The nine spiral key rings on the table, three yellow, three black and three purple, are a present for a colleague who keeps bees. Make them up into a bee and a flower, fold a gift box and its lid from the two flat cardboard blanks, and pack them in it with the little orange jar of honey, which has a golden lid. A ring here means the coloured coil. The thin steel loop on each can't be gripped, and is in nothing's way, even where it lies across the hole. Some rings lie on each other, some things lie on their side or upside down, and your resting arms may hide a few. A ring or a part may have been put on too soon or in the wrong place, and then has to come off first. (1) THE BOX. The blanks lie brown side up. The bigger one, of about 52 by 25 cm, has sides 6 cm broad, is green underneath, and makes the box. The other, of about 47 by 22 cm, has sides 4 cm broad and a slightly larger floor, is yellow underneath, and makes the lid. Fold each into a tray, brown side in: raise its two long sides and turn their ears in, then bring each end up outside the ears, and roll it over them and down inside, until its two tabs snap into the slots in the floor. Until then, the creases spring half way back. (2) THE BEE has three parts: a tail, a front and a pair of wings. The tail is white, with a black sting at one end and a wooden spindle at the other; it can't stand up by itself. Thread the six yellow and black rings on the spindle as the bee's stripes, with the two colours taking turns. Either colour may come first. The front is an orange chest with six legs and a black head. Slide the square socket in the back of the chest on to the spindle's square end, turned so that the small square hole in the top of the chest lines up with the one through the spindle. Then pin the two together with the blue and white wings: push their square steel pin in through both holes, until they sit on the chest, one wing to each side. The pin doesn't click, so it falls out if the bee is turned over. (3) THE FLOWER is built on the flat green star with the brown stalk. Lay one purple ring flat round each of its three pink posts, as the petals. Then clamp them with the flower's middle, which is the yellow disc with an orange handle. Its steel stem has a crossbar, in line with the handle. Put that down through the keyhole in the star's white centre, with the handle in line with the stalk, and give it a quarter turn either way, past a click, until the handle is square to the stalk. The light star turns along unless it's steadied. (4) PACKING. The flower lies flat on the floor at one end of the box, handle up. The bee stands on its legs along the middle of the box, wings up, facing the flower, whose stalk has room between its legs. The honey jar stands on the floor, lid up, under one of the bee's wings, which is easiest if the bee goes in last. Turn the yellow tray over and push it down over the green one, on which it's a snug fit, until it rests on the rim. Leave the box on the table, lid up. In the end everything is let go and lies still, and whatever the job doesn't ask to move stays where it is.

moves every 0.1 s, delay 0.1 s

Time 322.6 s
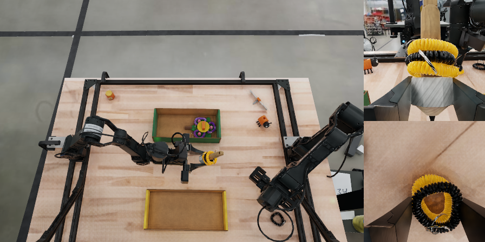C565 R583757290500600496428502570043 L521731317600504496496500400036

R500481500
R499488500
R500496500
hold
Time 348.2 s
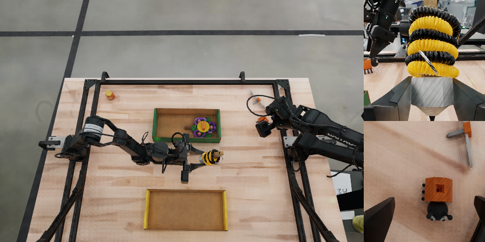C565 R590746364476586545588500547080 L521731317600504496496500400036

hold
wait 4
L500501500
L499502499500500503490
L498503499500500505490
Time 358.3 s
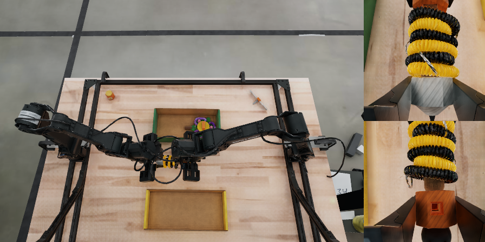C565 R499742318464593501503500600036 L477745318561579499498500400036

hold
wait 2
L500500499500500500516
L500500500500500500516
L500500500500500500515
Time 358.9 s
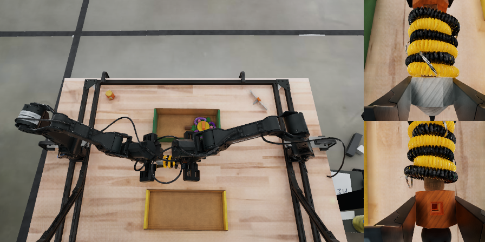C565 R499742318464593501503500600036 L478745318563578498498500400048

L499502501
L499502500
hold
hold
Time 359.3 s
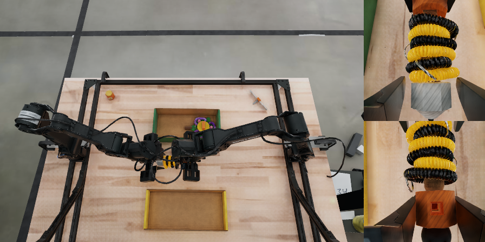C565 R499742318464593501503500600036 L478745318562578499498500400051

L496495500
L492491500
L490489500
L491489500
L491489500500500500529
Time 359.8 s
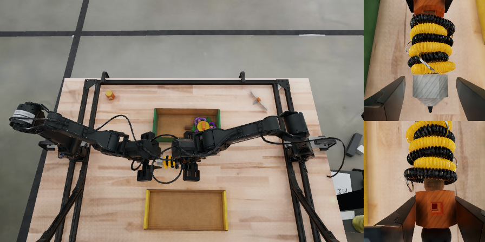C565 R499742318464593501503500600036 L474741318562578499498500400051

L490489500500500500529
L490489500500500500519
L493493500
L497498501
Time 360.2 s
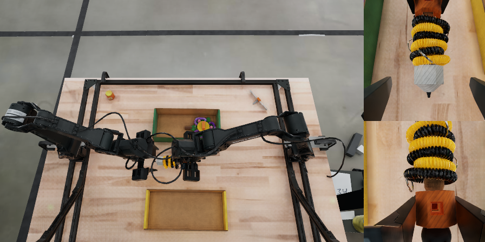C565 R499742318464593501503500600036 L471737318562578499498500400079

hold
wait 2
R504487500
R515457499
R526434499
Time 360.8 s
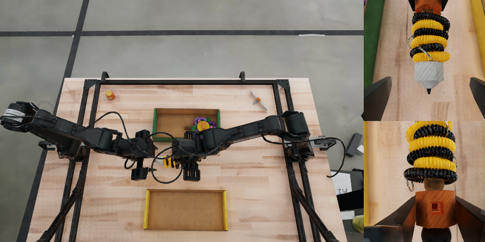C565 R501736318464593501503500600036 L471737318562578499498500400079

R525442499
R513473500
R503495500
hold
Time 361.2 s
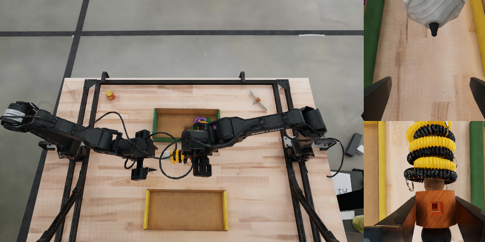C565 R507721318464593501502500600036 L471737318562578499498500400079

hold
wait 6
R497503509
R490510533
R485519561500500502490
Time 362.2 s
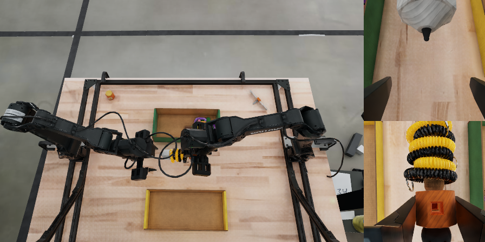C565 R505722323463593501503500600036 L471737318562578499498500400079

R485525583500500503490
R492527590500501503490
R499523579500500503490
R502515553501500503490
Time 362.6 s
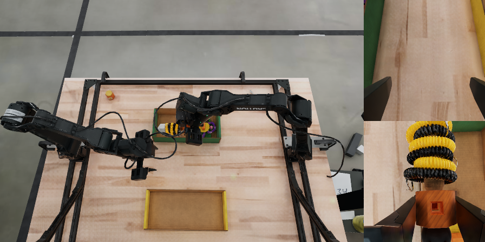C565 R501732357460591501505501600036 L471737318562578499498500400079

R501506521
R501501503
hold
hold
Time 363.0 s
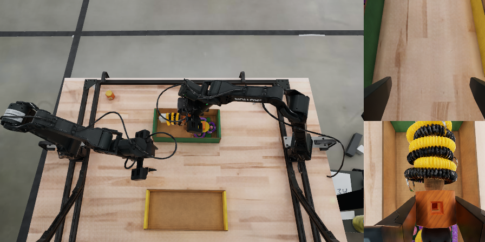C565 R501734362458591502504500600036 L471737318562578499498500400079

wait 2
L501499507502500501500
L502497528506498505500
L502492553511497509500
L497489569512496513500
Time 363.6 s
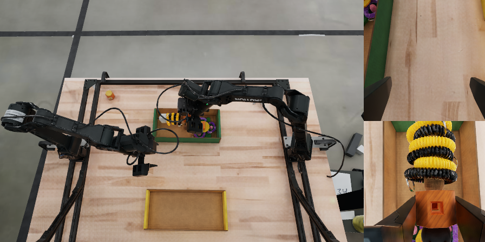C565 R501734362458591502504500600036 L472735329557582506500507400079

L490489572511496514500
L485489561508498513500
L487493539504499509500
L494497516501500504500
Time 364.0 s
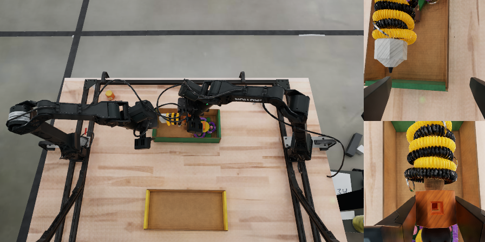C565 R501734362458591502504500600036 L467731353542589518501519402079

L499501503
hold
hold
hold
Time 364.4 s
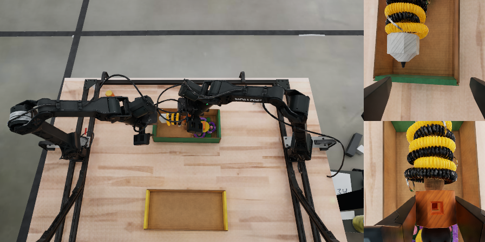C565 R501734362458591502504500600036 L467731353542589518501519402079

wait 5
L498501503
L495503513502499503500
L489506527503499506500
L482509539503499509500
L474512548502499511500
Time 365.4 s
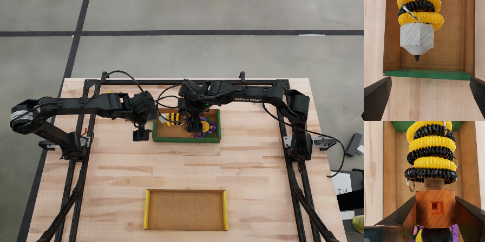C565 R501734362458591502504500600036 L463733362535591521501522402079

L467513554500499513500
L458515555498499514500
L452515554497499514500
L446516550495499513500
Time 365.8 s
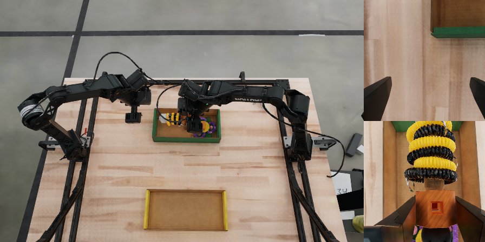C565 R501734362458591502504500600036 L447739384518597519499519402079

L442515544493499512500
L441514537492500510500
L443513529492500507500
L448512521492500505500
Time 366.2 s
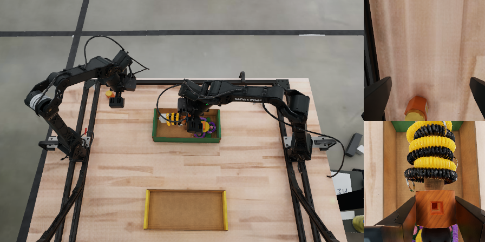C565 R501734362458591502504500600036 L424745399504600509498509400079

L456510515492500503500
L467506510494500502500
L480503505497500501500
L493501502
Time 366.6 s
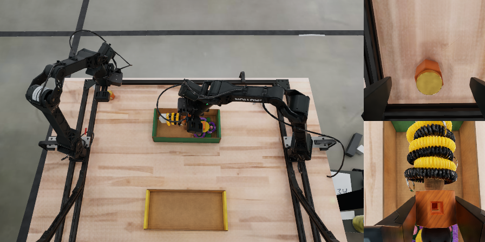C565 R501734362458591502504500600036 L411747403502600500498501400079

hold
hold
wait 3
R499513500
R499525500
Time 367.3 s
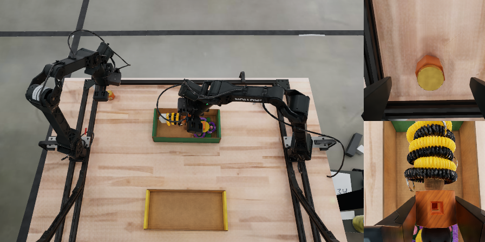C565 R501735362458591502504500600036 L411747404502600500498500400079

R500534500
R500535500
R500534500
R500533500
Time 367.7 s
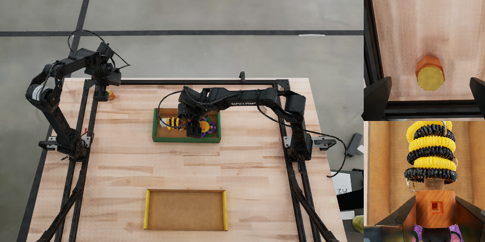C565 R501748361458591502504500600036 L411747404501600500498500400079

R500522501
R500511500
R501507501
R501505500500500499516
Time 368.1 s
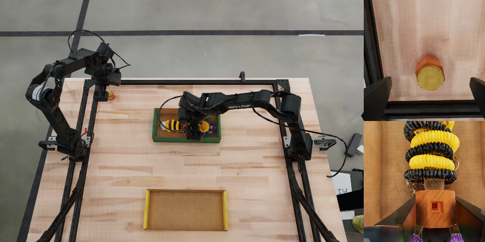C565 R501754361458591502504500600036 L411747404501600500498500400079

R501503500499500499516
R501501500499500500514
R501502501
hold
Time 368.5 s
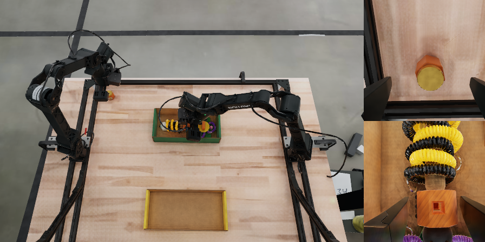C565 R501755361458591501504501600050 L411748404501600500498500400079

hold
hold
R505490500
R510479499
R512476499500500500530
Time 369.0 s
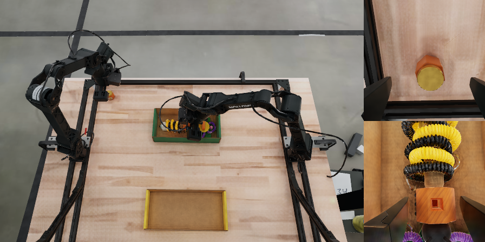C565 R503751361458591501504501600050 L411748404501600500498500400079

R511478499500500500530
R507488500500500500519
R503497500
hold
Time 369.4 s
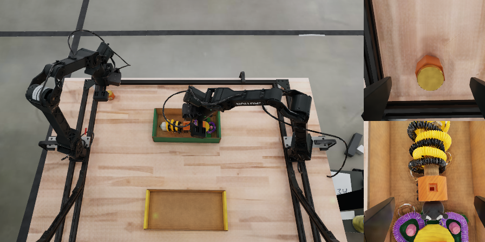C565 R506745361458591501504501600080 L411748404501600500498500400079

hold
hold
L499506500500494500489
L498512500500488500489
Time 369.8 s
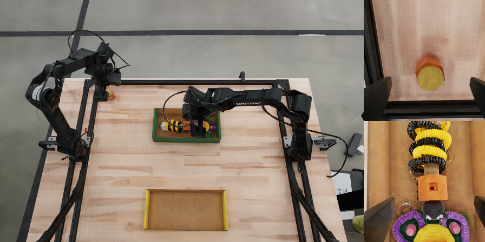C565 R506746361458591501504501600080 L411748403501600500499500400076

L499511500500489500492
L499511500500489500486
L498513500500488501487
L499511500500489501492
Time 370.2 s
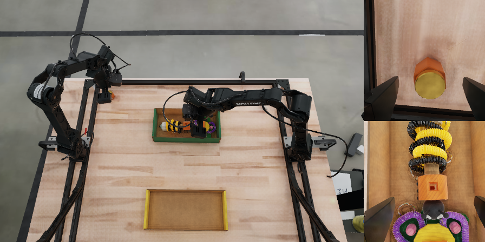C565 R506746361458591501504501600080 L410753403501600500517500401058

L500510500500495500500
L500511501
L500513500
L500512501
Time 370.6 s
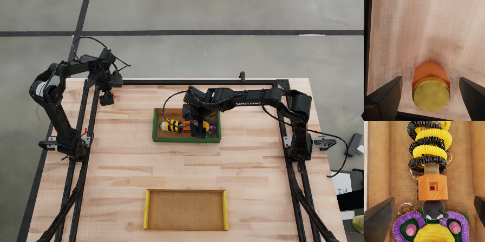C565 R506746361458591501504501600080 L410758403500600500522500402057

L500507500
L500502500500500500460
L500500500500500500460
L500500500500500500460
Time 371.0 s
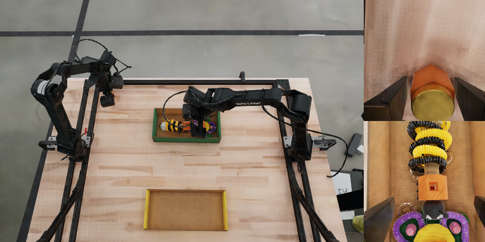C565 R506746361458591501504501600080 L410760403500600500522500402034

L500500500500500500466
L500500500500500500466
L500500500500500500466
L500494500
L500488500
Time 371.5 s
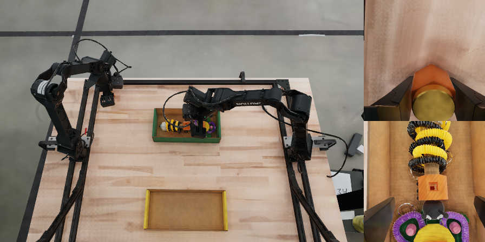C565 R506746361458591501504501600080 L410759404500600500522500402034

L500490501
L500490500
L500487500
L500484500
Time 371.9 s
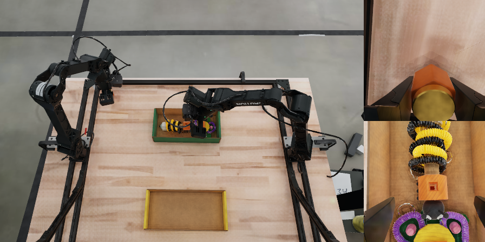C565 R506746361458591501504501600080 L410755404500600501522500402034

L500484501
L500485500
L501488500
L500494500
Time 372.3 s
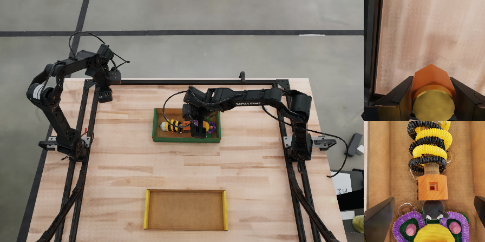C565 R506746361458591501504501600080 L409749403500600500522500402034

hold
hold
hold
R507484500
R521455500
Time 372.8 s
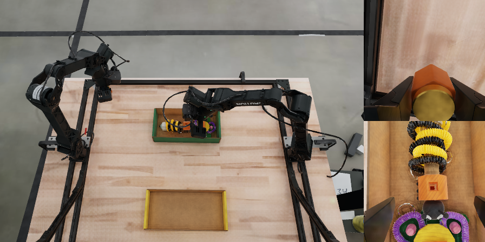C565 R506744361458591501504501600080 L410749403500600500521500402034

R525446500
R515469499
R504493499
hold
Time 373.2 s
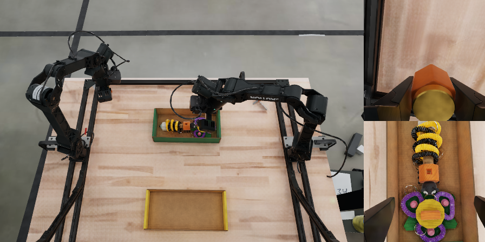C565 R513730361458591501504501600080 L410749403500600500521500402034

hold
hold
R509503508500504497500
R534514526501516491500
R569527546502531482500
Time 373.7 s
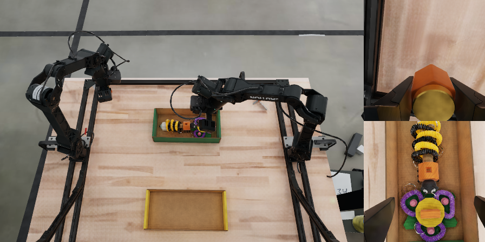C565 R517732365462592504511501599080 L410749403500600500521500402034

R601535554503544476500
R622534547504549473500
R629528532505548472500
R620519515505543474500
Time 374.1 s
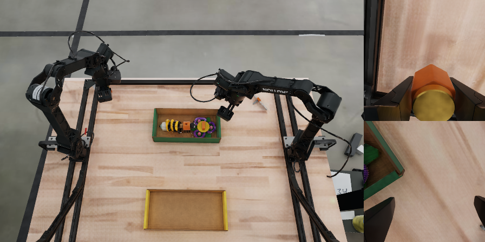C565 R562745384506598521565480573080 L410749403500600500521500402034

R596511502505533479500
R561505497503521486500
R525502498501508494500
R505500499
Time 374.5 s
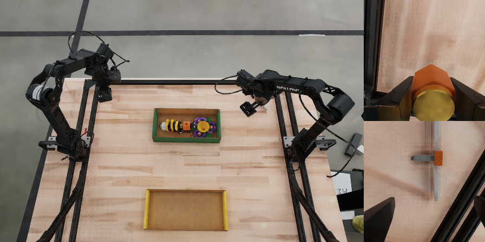C565 R589747385533592520579462547080 L410749403500600500521500402034

hold
hold
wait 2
L505499501501502500490
L517497503500509500490
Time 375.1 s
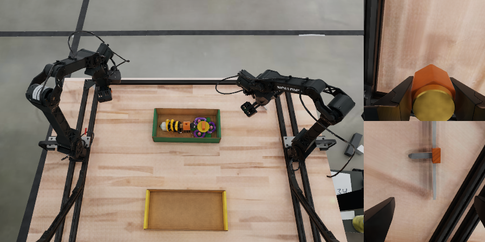C565 R589747385532593520579462548080 L410749403500600500521500402034

L535493506500518500490
L554491506500527500490
L570489501501534500490
L583488492501540500490
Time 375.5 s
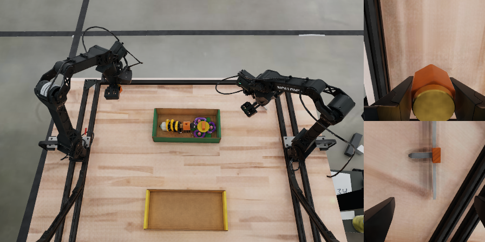C565 R589747385532593520579462548080 L429745405501600501487501401034

L591488480501544500490
L595489466500546500490
L596490451500548500490
L591492438500548500490
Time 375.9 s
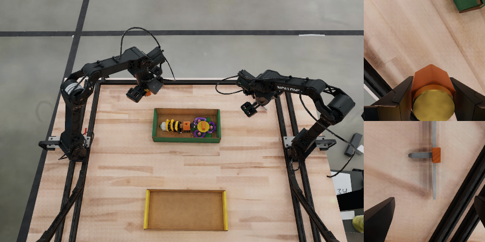C565 R589747384532593520579462548080 L467741393502600500431501428034

L580495429501546500490
L567496425501542500490
L553498427500537500490
L539498436500531500490
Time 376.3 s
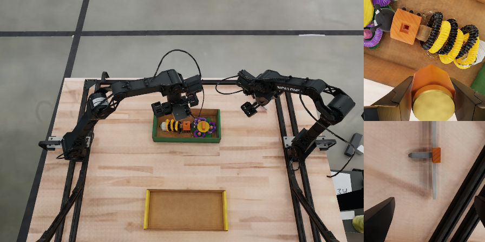C565 R589747384532593520579462548080 L495740364502600500402501480034

L526500450500523500490
L514500469500514500490
L505500488500505500490
hold
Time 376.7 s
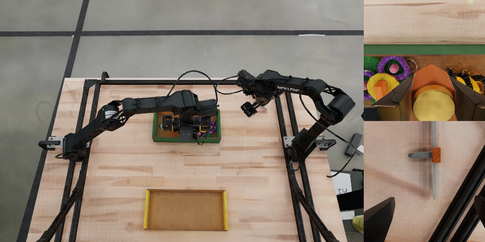C565 R589747384532593520579462548080 L502740350501600499400501503034

hold
hold
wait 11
L500507500
L501512500
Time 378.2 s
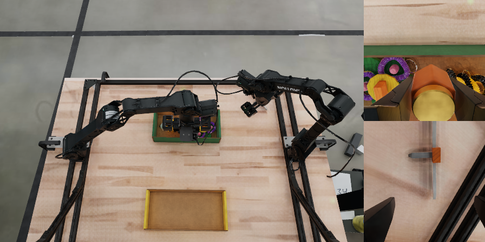C565 R589747384532593520579462548080 L502741350501600499400501502034

L500515501
L500513501501501499490
L501513500
L501513500
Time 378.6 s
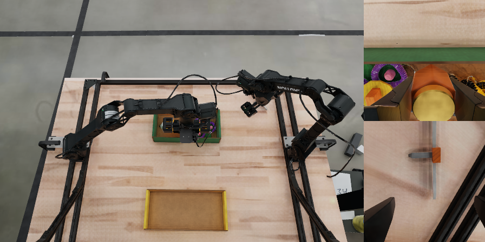C565 R589747384532593520579462548080 L502747350501600500400501502034

L501514500
L500515500
L500515500
L501515500
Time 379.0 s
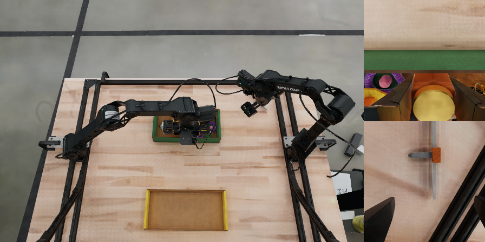C565 R589747384532593520579462548080 L502752350502600500400502503034

L501515500
L501514500
L500511500
L500508500
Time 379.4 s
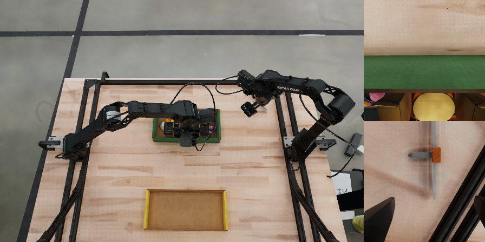C565 R589747384532593520579462548080 L502758350502600500400502503034

L500503500500500500515
L500502500499500501515
L500500500500500500514
hold
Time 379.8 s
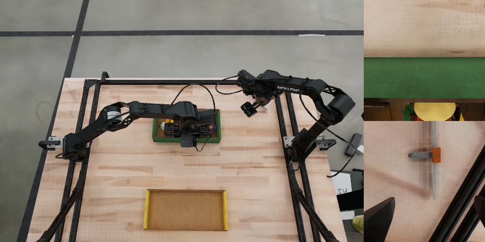C565 R589747384532593520579462548080 L502759350501600500400501503047

hold
hold
hold
L500494499
L500488499
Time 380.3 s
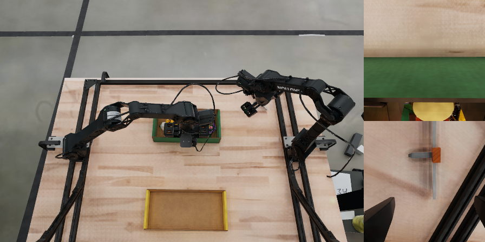C565 R589747384532593520579462548080 L502758350502600500400502503048

L501485500
L499486500
L499486500500500500532
L500485500500500500532
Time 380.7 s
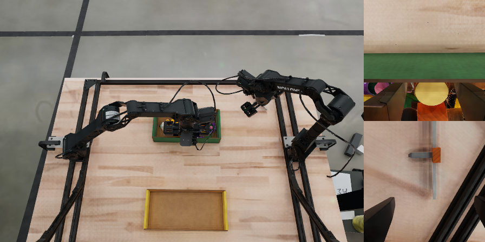C565 R589747384532593520579462548080 L502752350501600500400501503058

L500484500500500500521
L500489500500500500505
L499496500
hold
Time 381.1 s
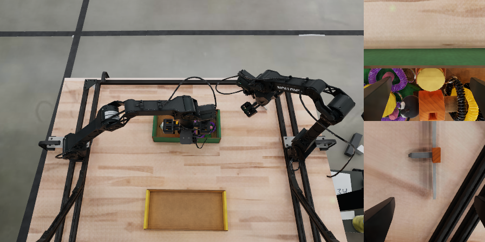C565 R589747384532593520579462548080 L502748350501600500400501503079

hold
hold
hold
R504508502501500500470
